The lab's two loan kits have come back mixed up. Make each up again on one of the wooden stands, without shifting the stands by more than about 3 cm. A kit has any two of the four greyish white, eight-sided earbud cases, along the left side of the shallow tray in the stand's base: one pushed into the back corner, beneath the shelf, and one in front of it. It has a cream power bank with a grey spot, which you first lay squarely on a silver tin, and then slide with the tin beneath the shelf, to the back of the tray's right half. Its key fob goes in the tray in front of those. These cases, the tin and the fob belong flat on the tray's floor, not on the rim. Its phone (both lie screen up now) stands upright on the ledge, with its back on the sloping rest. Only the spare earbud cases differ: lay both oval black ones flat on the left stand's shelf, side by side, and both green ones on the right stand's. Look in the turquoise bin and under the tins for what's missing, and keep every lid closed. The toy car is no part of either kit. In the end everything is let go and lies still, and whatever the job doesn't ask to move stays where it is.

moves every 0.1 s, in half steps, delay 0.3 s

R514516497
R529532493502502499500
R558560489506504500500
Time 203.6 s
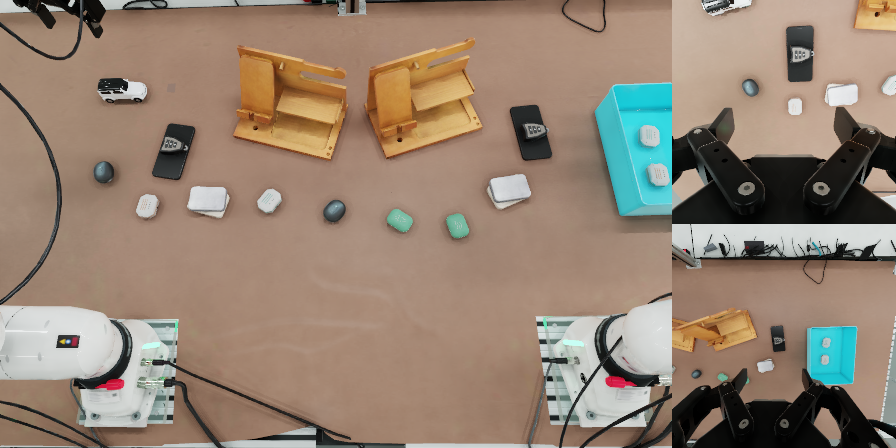C572 R625654396500600501600500496088e634595277 L376660389494600496597504478088e375594271

R581582482508504499500
R601602468511504500480
R611610455513504499480
R613614448515504499482
R610616445515504499500
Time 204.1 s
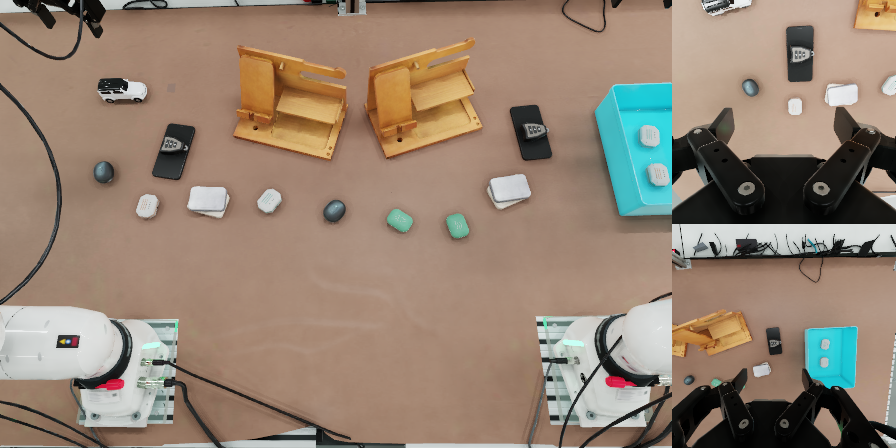C572 R632664397500600502600500494087e636594276 L376660389494600496597504478088e375594271

R606616447515504499500
R601616451515504499500
R598618454514504497500
R597618457512504498500
R594620460513504499500
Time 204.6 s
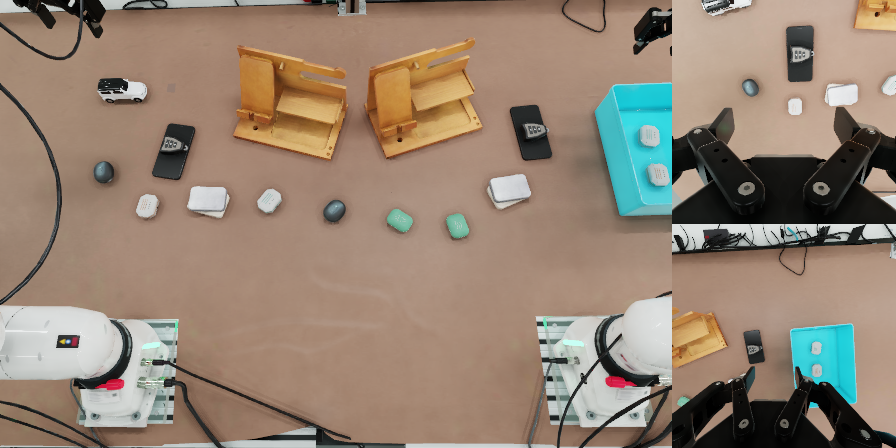C572 R654689392501600509599500490068e639593271 L376660389494600496597504478088e375594271

R593626469513504499500
R591632476511506500500
R591638480511506500500
R592642484511506500500
R593642486510506498500
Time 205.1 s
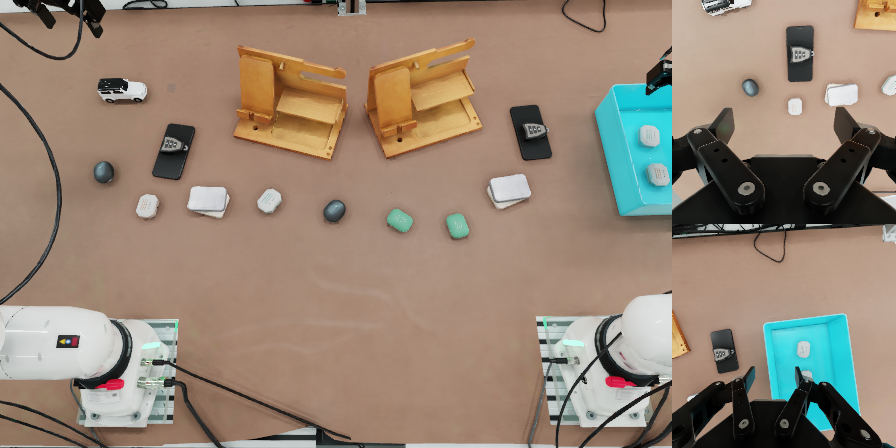C572 R672710386503599516599499487068e641593271 L376660389494600496597504478088e375594271

R584632490507504497500
R572622492506504498500
R547596499
R527572509
R513536517
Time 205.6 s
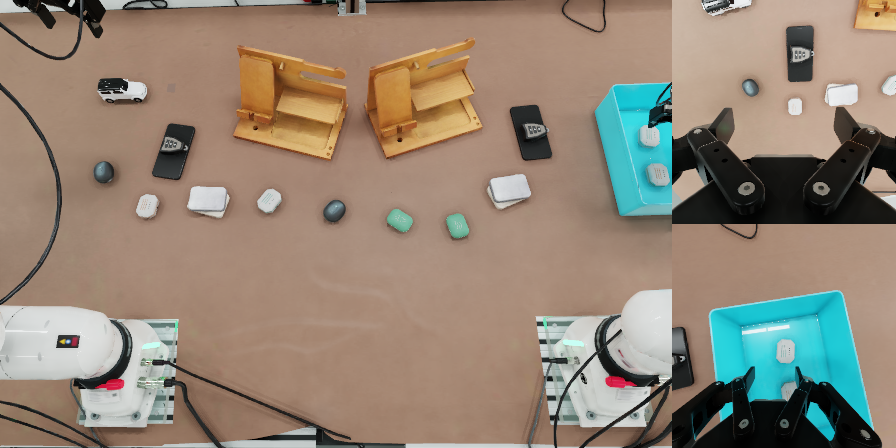C572 R690739380504598522598500483068e647599287 L376660389494600496597504478088e375594271

R505512519
R502496516
R503490514
R502492510
R503492507
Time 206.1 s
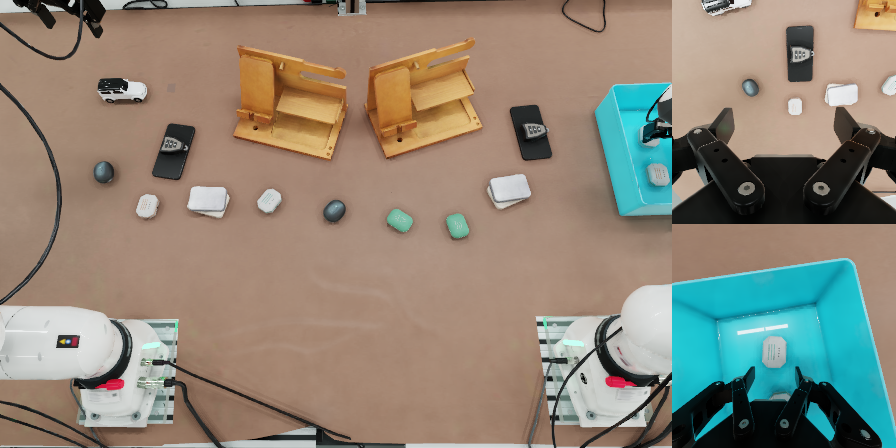C572 R695751379505598521598499482068e651605297 L376660389494600496597504478088e375594271

R502494506
R501496504
hold
hold
hold
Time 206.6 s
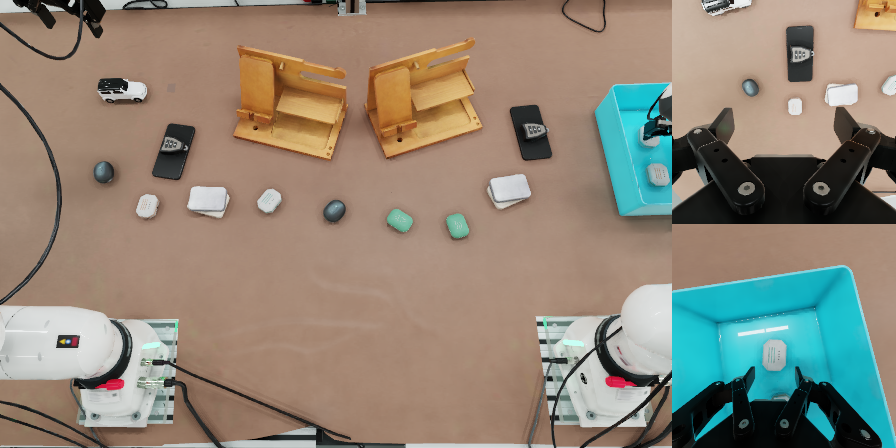C572 R695751380504597523598500482068e651605297 L376660389494600496597504478088e375594271

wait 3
R497510503
R497520510502502499500
R497534514
R499548513500504500500
R501554513
R504554516
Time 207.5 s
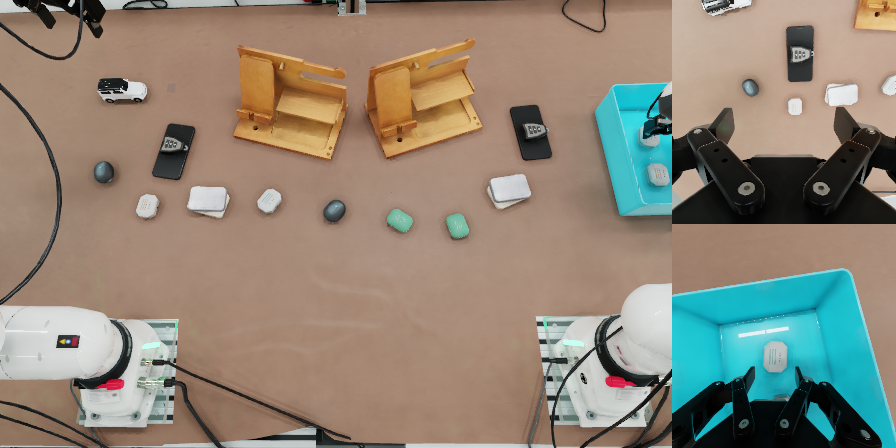C572 R695751381504597524598500481068e651605297 L376660389494600496597504478088e375594271

R508540514
R507528512
R505518509
R505512507
R504510505
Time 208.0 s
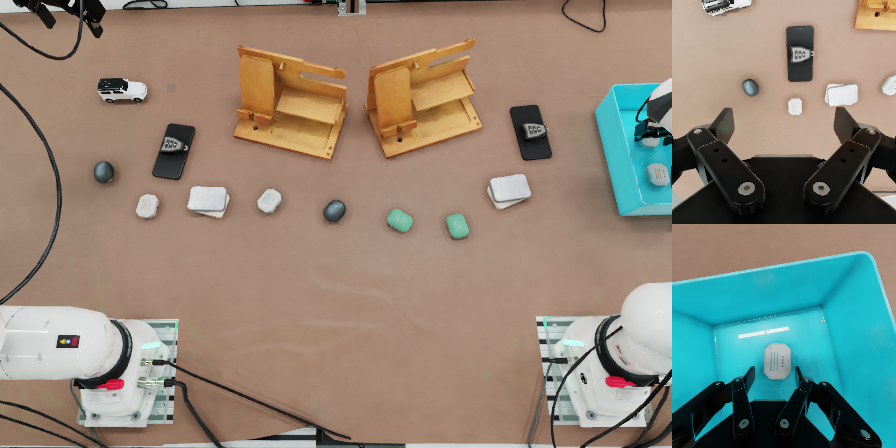C572 R694757383504597524598500480068e653609301 L376660389494600496597504478088e375594271

R504510505
R503510503
R503508503
R501506502500502500460
R501502502500500500460
R500500500500500500460
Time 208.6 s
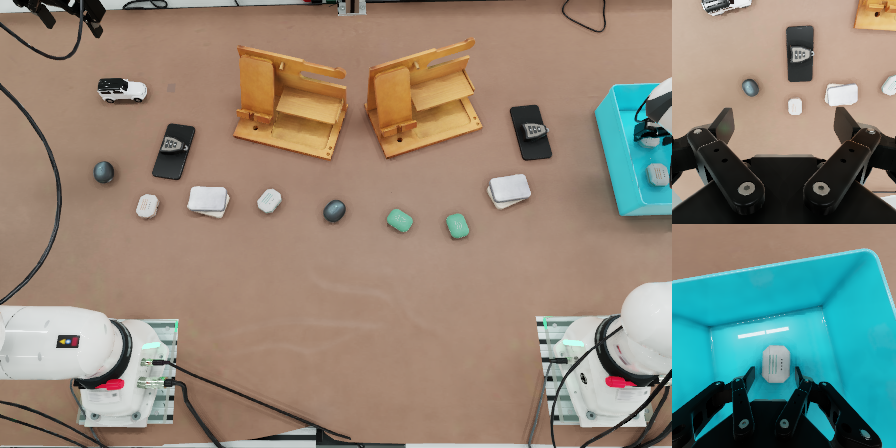C572 R694758383505597524598500480068e653610303 L376660389494600496597504478088e375594271

R500498500500500500460
R499498498500500500460
R499498498500500500460
R499498498500500500460
hold
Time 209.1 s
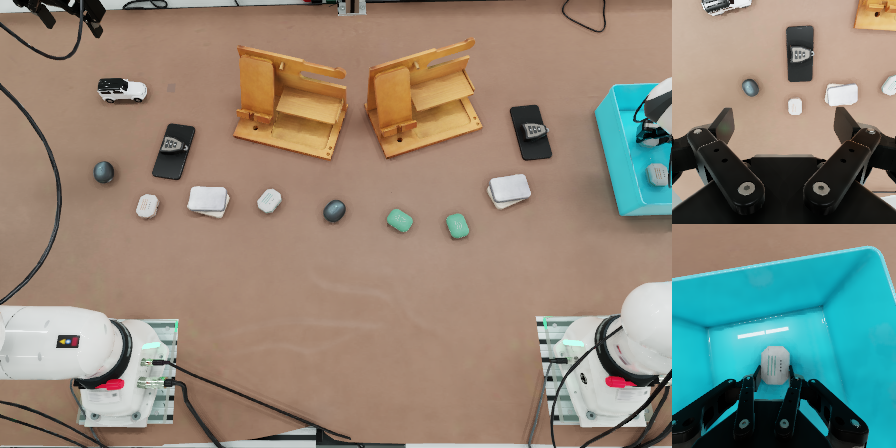C572 R695759384505597524598500480046e654610303 L376660389494600496597504478088e375594271

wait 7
R499474496
R500450494
R497404493
R495362487
R453336484498498501490
R412328478499496503490
R370340473498492505490
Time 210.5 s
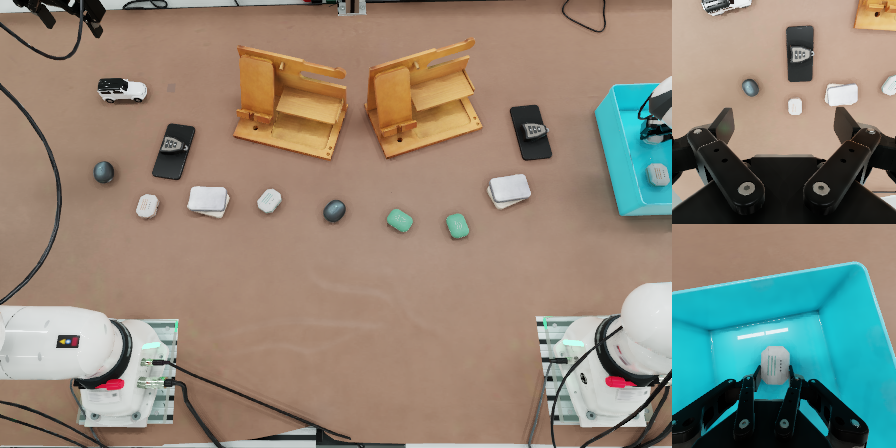C572 R696754385505597525598500480046e652608300 L376660389494600496597504478088e375594271

R349358468498488505490
R346370467498488505490
R352376466497488503490
R356378469497488503490
R359380472499488503490
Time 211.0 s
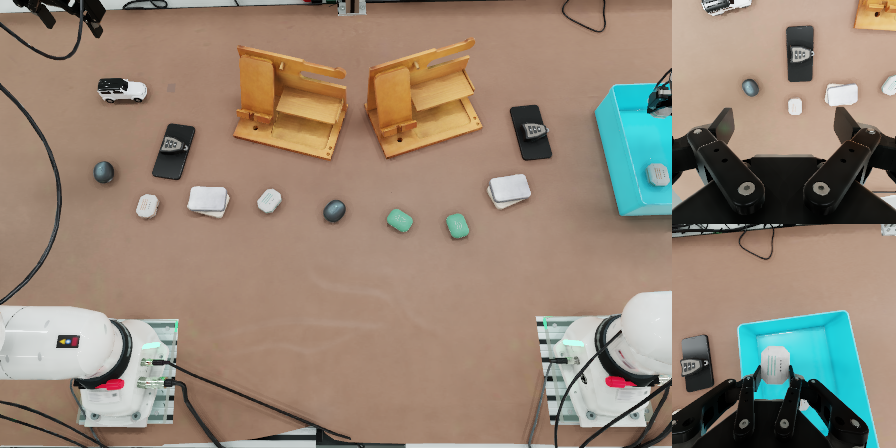C572 R679726386502597525599502487046e644596280 L376660389494600496597504478088e375594271

R356390476499488503490
R351400475498488501490
R343424476498488501490
R337442481498486501490
R333474484496486501490
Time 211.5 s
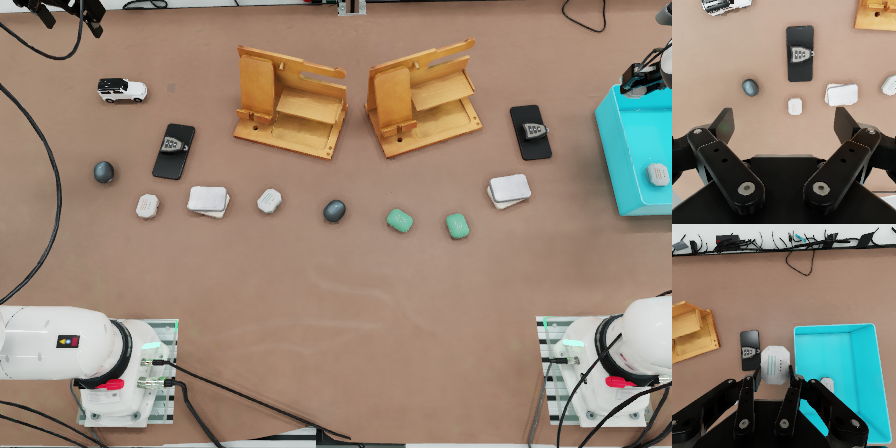C572 R650704385495597526600506498046e638592262 L376660389494600496597504478088e375594271

R332498487496486501490
R336530492495486504490
R338554495495488504490
R347586503496490506490
R352610509496490506490
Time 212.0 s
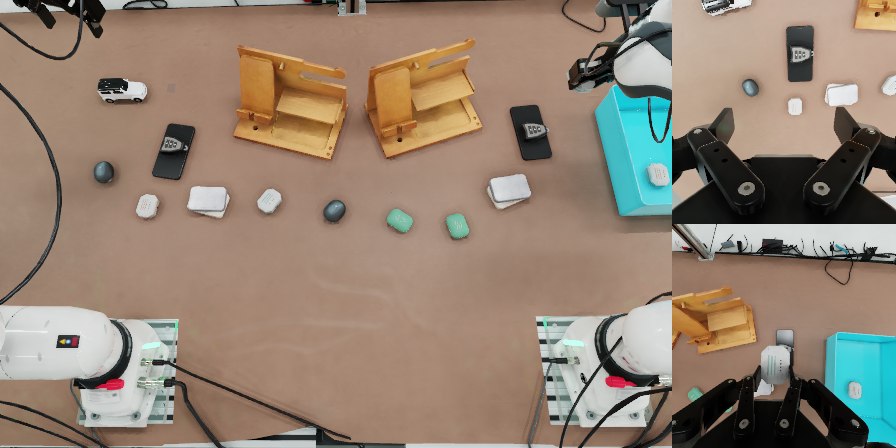C572 R621697383491596525599507509046e635592255 L376660389494600496597504478088e375594271

R359628511496492506490
R361634512496492506490
R361636512496492506490
R359632513496492506490
R361628517498492505490
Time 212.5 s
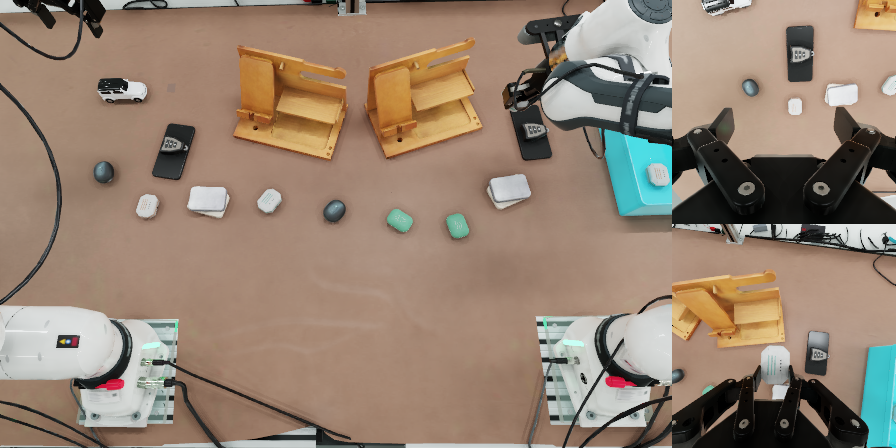C572 R589712381486596523597509521046e630593267 L376660389494600496597504478088e375594271

R360626521497490503490
R382620534499492503490
R402616546
R433596555
R459578556
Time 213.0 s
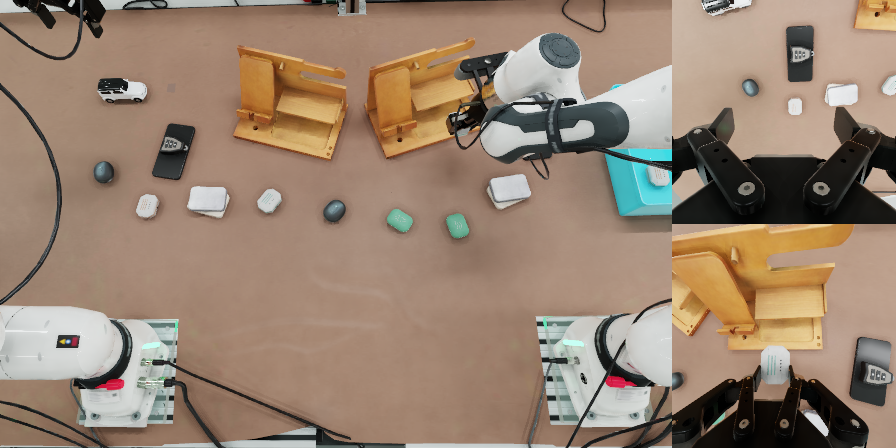C572 R564736380480596520595514529046e622600288 L376660389494600496597504478088e375594271

R479548546
R491524531
R494508519
R495500510
R498500505
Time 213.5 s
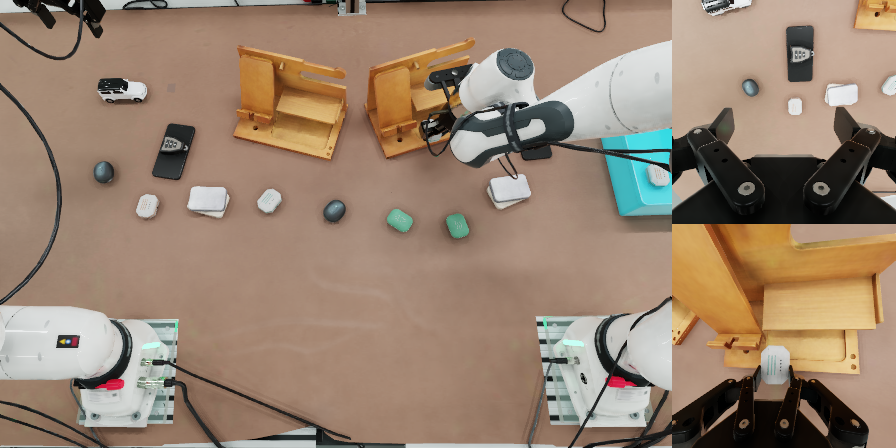C572 R554751386478596518594516531046e615611303 L376660389494600496597504478088e375594271

R500502504
R499504503
hold
hold
hold
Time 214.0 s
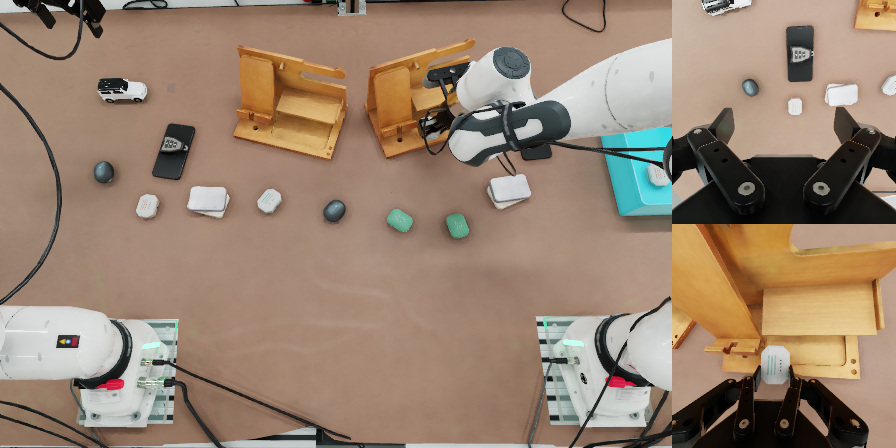C572 R553751388478596519594515531046e615612304 L376660389494600496597504478088e375594271

hold
hold
hold
hold
hold
hold
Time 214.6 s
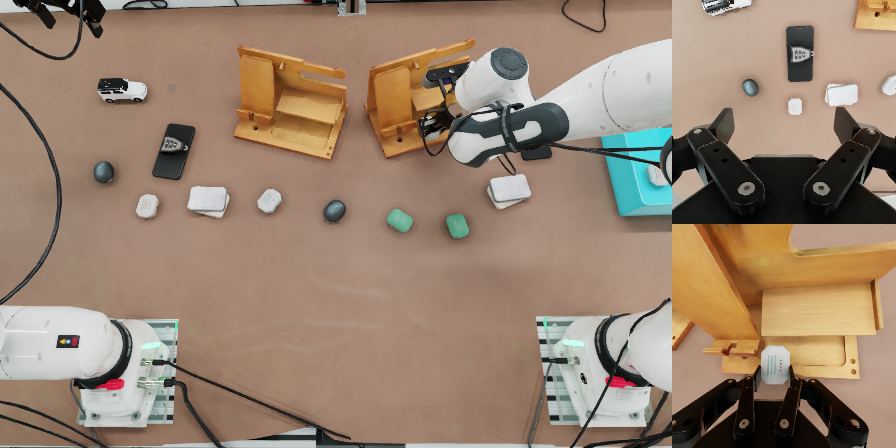C572 R553751388480596520594514530046e614612304 L376660389494600496597504478088e375594271

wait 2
R500508504
R497518510501498502490
R497526514
R496528517
R497522516
R499512513
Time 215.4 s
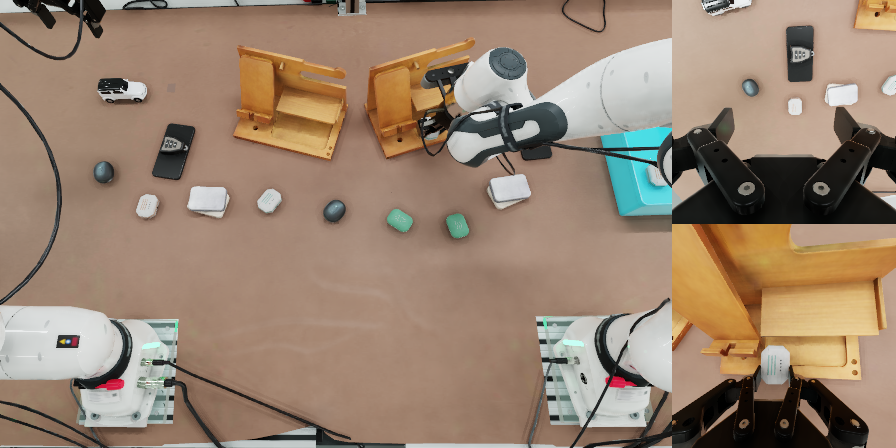C572 R553753388480596519594514530046e614613305 L376660389494600496597504478088e375594271

R501504513
R500500511
R501500508
R502500506
R502500506503496503514
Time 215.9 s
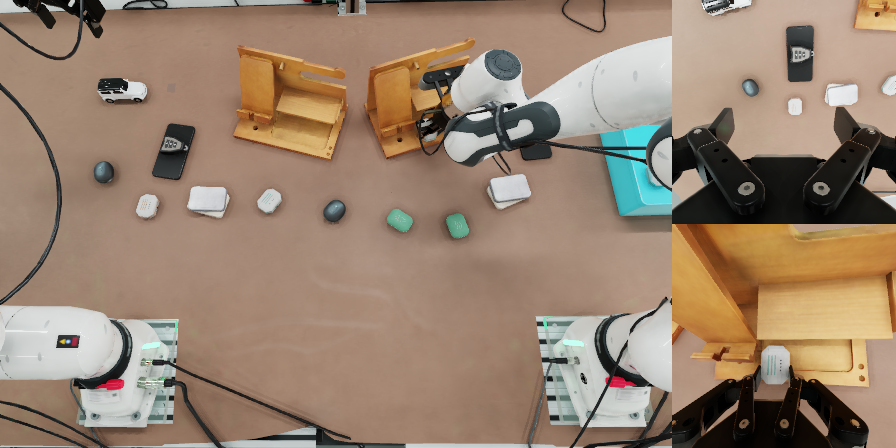C572 R552756390480596518594514530046e613615307 L376660389494600496597504478088e375594271

R501502502503496501511
R499502498501496502511
R498500494501498502505
R498500494
R500500494
